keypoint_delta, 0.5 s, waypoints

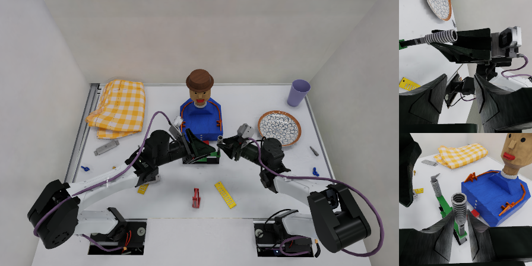R 68 761 429, -85 1 52, 52 -1 85, 20. L 19 715 373, 86 22 45, 33 -92 -18, 47. Camera 935, -2 85 53, 100 2 0

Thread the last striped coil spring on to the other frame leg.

R499514500512500519492500485 L500500500502496499499504501
